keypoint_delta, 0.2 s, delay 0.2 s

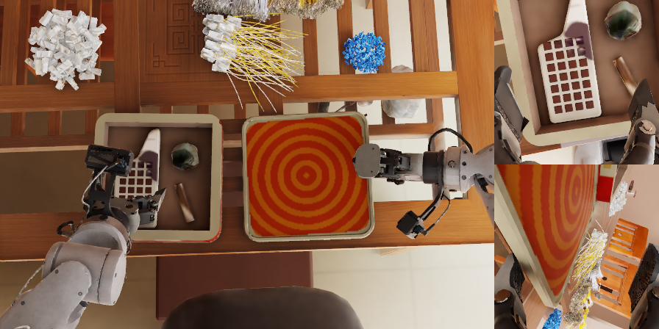R 205 1159 228, -92 38 9, -38 -92 1, 99. L -198 1110 183, 11 78 62, 99 -1 -16, 97. Camera 1223, 0 98 20, 100 0 0

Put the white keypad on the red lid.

R537478498520527499491498506 L501511531477522479495523460
